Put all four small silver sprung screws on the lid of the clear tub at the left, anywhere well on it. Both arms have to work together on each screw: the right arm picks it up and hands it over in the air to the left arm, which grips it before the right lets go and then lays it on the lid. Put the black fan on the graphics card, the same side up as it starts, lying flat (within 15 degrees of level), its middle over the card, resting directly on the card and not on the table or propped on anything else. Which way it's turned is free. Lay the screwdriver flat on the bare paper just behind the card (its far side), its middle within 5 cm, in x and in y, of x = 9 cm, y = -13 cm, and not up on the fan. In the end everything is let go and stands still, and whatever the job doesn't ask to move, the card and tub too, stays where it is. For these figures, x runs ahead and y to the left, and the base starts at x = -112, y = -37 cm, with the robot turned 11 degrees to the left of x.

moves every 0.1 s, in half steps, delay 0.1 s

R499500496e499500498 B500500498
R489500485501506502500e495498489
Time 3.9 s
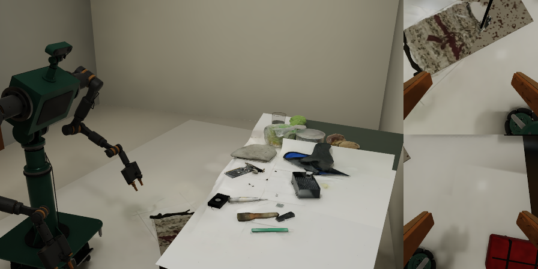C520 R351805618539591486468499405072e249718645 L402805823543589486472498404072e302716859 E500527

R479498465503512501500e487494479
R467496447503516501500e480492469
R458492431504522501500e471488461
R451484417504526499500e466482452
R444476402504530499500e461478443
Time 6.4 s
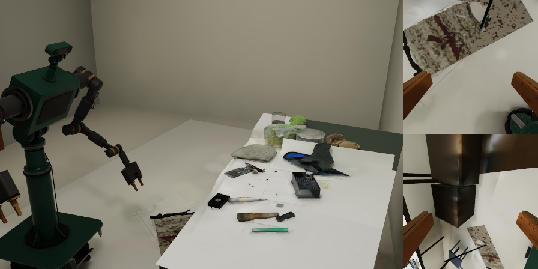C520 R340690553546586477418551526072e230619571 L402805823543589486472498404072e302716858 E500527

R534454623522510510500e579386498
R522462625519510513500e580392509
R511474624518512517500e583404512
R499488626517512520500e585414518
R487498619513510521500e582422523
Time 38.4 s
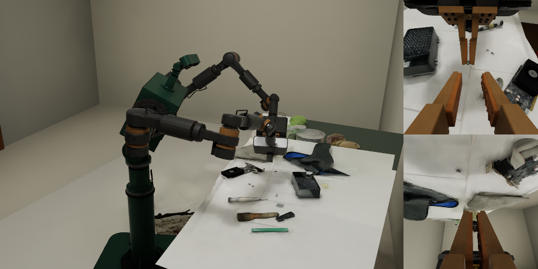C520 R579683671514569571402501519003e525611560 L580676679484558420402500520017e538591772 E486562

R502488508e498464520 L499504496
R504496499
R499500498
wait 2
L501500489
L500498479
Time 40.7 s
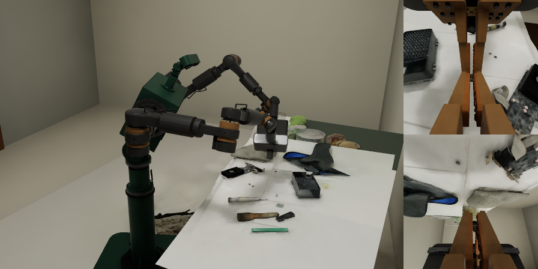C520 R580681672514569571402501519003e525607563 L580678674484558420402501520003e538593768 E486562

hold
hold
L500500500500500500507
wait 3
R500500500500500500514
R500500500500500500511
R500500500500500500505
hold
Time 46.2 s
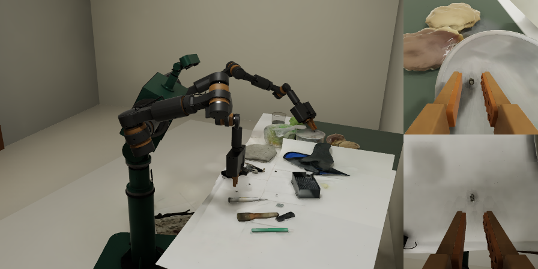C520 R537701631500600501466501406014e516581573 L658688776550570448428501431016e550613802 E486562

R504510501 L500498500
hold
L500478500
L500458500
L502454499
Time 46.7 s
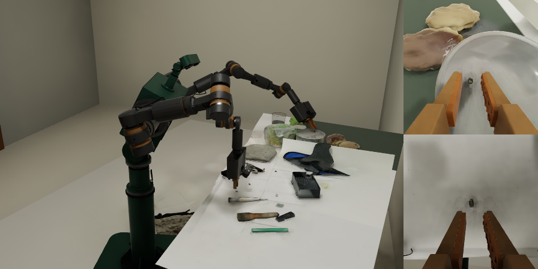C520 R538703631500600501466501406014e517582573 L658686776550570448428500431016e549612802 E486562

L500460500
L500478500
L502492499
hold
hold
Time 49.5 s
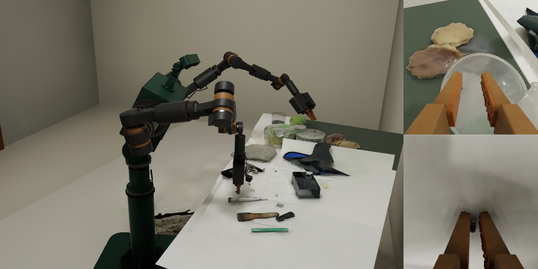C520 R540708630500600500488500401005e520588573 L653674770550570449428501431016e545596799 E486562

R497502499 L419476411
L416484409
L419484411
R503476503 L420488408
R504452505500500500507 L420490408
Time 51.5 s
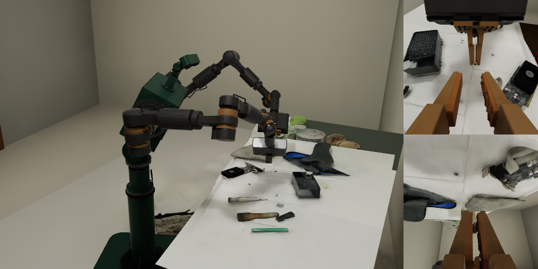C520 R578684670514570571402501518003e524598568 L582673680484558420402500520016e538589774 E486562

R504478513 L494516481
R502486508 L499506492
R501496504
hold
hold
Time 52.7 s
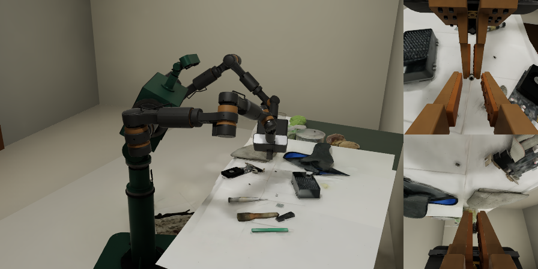C520 R579681672514569571402501519003e524596570 L580677674484558420402500520016e539593769 E486562

L498504494
hold
hold
hold
L500502500500500500495
L500502500500500500495
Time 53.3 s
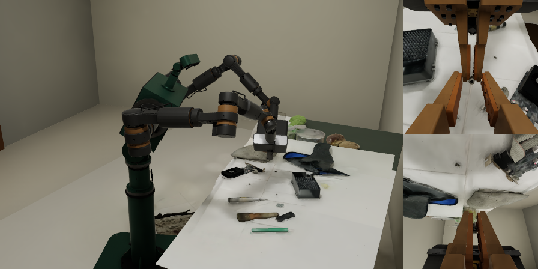C520 R579681672514569570402501519003e524596570 L580678673484558420402500520015e539594769 E486562

L500500500500500500495
L501500502500498500495
L501500502500500500495
L500500500500500500495
hold
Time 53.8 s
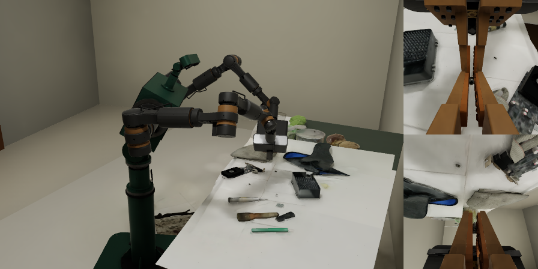C520 R579681672514570570402501519003e524596570 L580678673484558420402500519004e539594769 E486562

hold
hold
hold
L500502500500500500507
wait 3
R500502500500500500514
R500500500500500500511
R500500500500500500505
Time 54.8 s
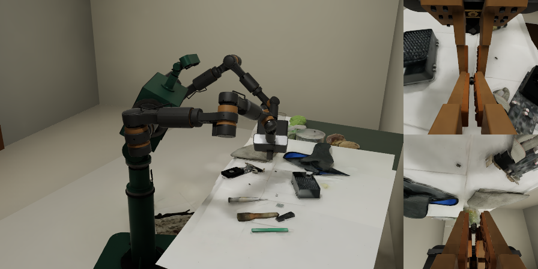C520 R579681672515569570402501520012e524596570 L580678673484558420402500519003e539593769 E486562

hold
hold
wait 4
R493514485 L504486520
R487526473498498501500 L509472541
R471530467473478496500 L520466557500496500500
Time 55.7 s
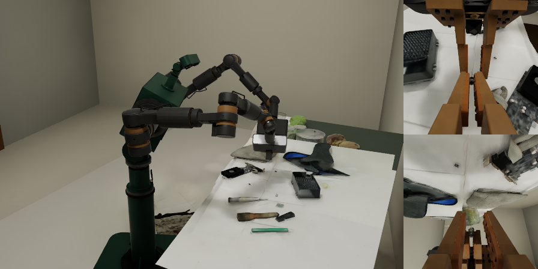C520 R578682671514569571402501519014e523595571 L580676675484558420402500519003e539592771 E486562

R454530467453458492500 L528468562502492499500
R446524469444448489500 L547476580504474501500
R442524468439446488500 L563484593507456502500
R442526470437446487500 L572486601507450502500
R442526468438444489500 L573488603507452502500
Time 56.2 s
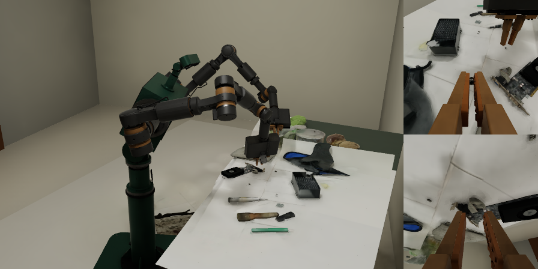C520 R564691661499594534403507476014e521585586 L592671695503561421400499496003e535581783 E486562

R455528470451456491500 L573492603507452502500
R466530473464468493500 L575492602509450501500
R480536471482484497500 L574492600509450501500
R493542473 L574492600507452502500
R500532475 L572496601507452502500
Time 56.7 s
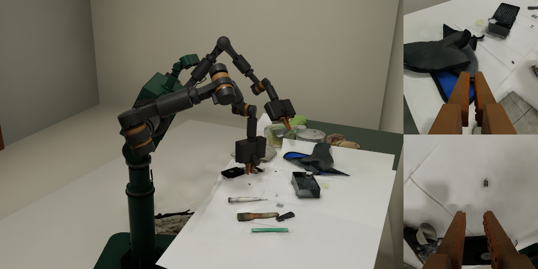C520 R555699653500600501415500447014e518580605 L612669723536567435413499451003e530573791 E486562

R499520484 L574500602509452501500
R500510494 L573502598504474501500
L575504596
L578510601
L578514601
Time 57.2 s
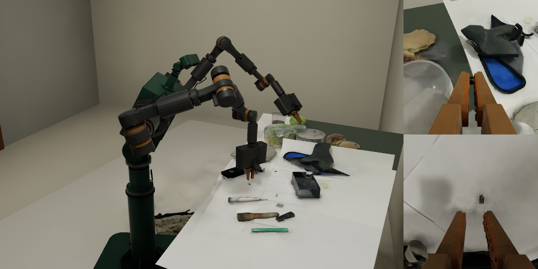C520 R555703650500600501415500447014e519581603 L632669749550569448428501431003e532575794 E486562

L576518602
L576520600
L568526590
L559534580
L535554550
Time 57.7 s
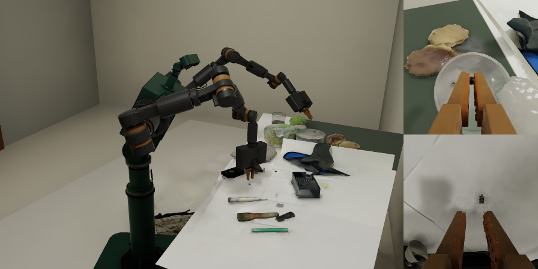C520 R555703650500600501415500447014e519581603 L652672774551569448428501431003e543593801 E486562

L517572526
L505568509
L501554504
L498538501
L498524501
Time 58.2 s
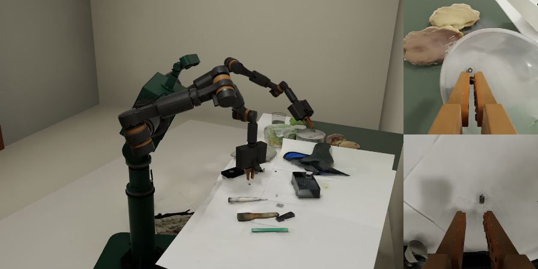C520 R555703651500600501415500447014e520581603 L655687779550570449428501430003e548607804 E486562

L500512500
L500504500
hold
hold
R501504496 L500500500500500500514
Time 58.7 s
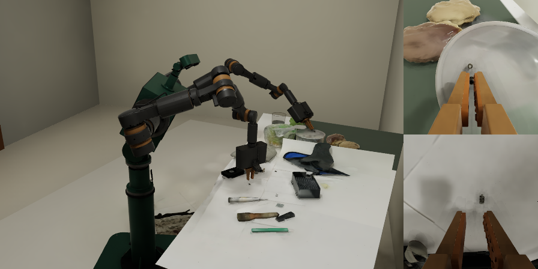C520 R555703651500600501415500447014e520581603 L655689779550570449428501430003e548609805 E486562

R501508491 L500498500500500500513
R501514485 L500498500500500500507
R501520483
R501518485
R500516487
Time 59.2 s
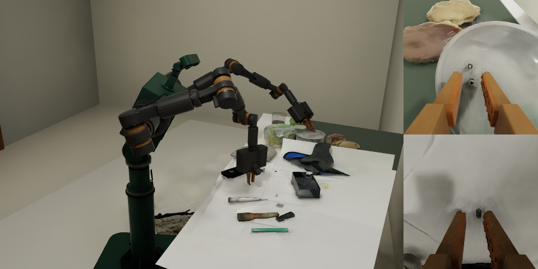C520 R556706648500600501415500447014e520583602 L655689779550570449428501430017e548608805 E486562

R499512490 L500478500
R500508494 L500458500
R501506497 L502454499
R500506500 L500462500
L500478500
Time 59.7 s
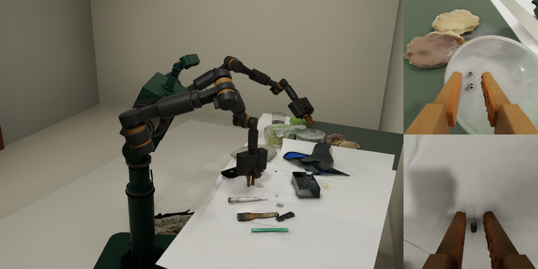C520 R555708646500600501415500447014e521584601 L655682779550569449428501430017e547605804 E486562

L500492500
hold
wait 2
R499502498500500500495 L496478495
R499502498500500500495 L491456490
R500502494500500500495 L465456455
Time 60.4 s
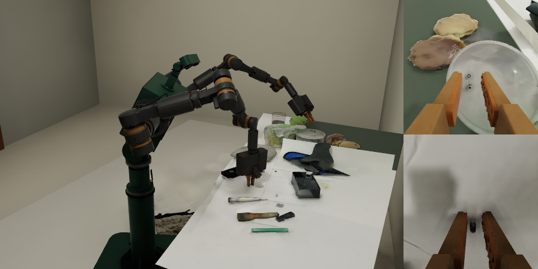C520 R555708646500600501415500447011e521584601 L654677778550570449428501430017e546600803 E486562

R499498498500500500495 L440468423
R500500500500500500495 L428474405
L427478404
L425484402
L425484402
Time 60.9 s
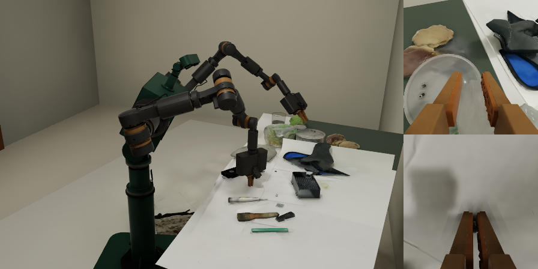C520 R555708645500600501415500447003e521583601 L639671758551570449429501430017e536580797 E486562

R501480502 L425488402
R503460501500500500507 L425490402498504501500
R512450513511510501500 L422494401496526499500
R521450525520518504500 L422494401493546498500
R538456540538532507500 L425498404491548499500
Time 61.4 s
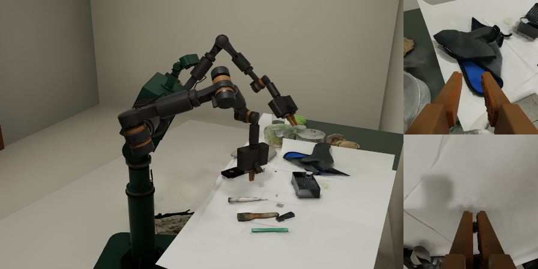C520 R557701647499600505413502451003e520582596 L618668731544568441420500440017e529571792 E486562

R551462555551546509500 L426502406491548499500
R555466554556550510500 L426504406493550498500
R556466556556550510500 L427504404493550498500
R554468552554548510500 L425504402491550499500
R552470553552544511500 L425506404491550499500
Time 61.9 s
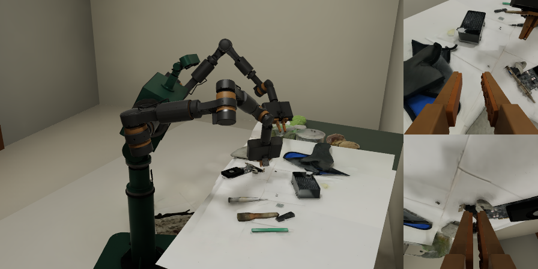C520 R570690662504586551401508493003e522589577 L598668706512562423401498483017e533577789 E486562

R539476538541534510500 L435510414493548498500
R526482528530526507500 L441512420493546498500
R515482520516514503500 L457518432496526499500
R507484515 L471524442500508500500
R504482513 L480528452
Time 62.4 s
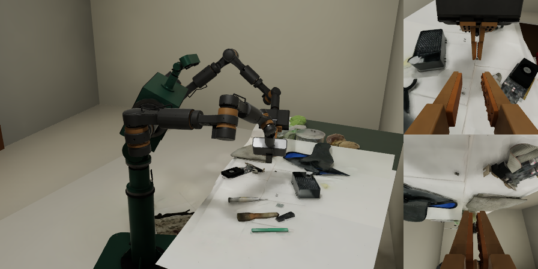C520 R579684670514569571402501519003e524598568 L583670685485558420402500518017e538588778 E486562

R504480511 L488532456
R502488506 L492524469
R501496502 L494514481
L498506492
L499502498
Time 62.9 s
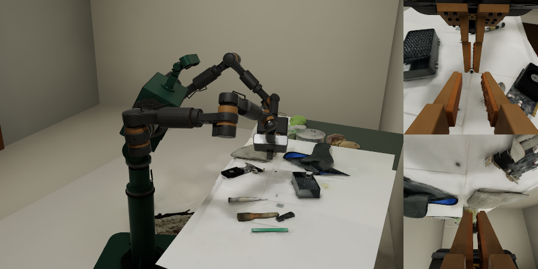C520 R579681672514569571402501519003e524596569 L580676676484558420402500519017e539591772 E486562

hold
hold
L497506490
L496512482
L496514482
L496512487
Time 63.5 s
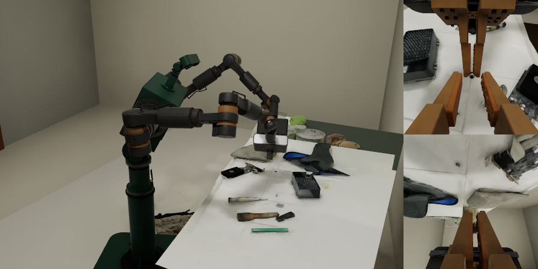C520 R579681672514569571402501519003e524596569 L580677674484558420402500519017e539593770 E486562

L498506492
hold
hold
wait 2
L500500500500500500495
L500500500500500500495
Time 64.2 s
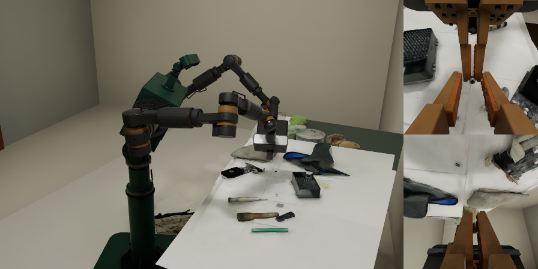C520 R579681672514569571402500519003e524596570 L580678673484558420402500519016e539594769 E486562

L500502500500500500495
L500500500500500500495
L500500500500500500495
L500502500500500500495
L500500500500500500495
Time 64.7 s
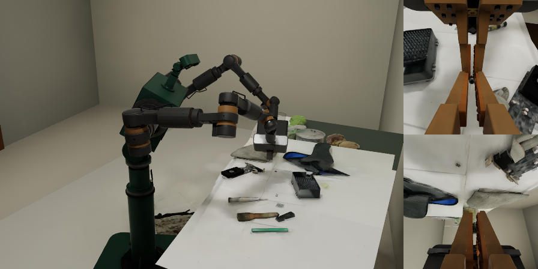C520 R579681672514569571402500519003e524596570 L580678673484558420402500519004e539594769 E486562

hold
hold
hold
L500502500500500500507
hold
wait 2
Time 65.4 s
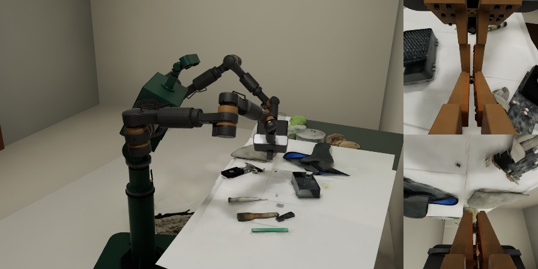C520 R579681671514569571402501519003e524596570 L580678673484558420402500519003e539594769 E486562

R500500500500500500514
R500500500500500500512
R500502500500500500505
R500502500
hold
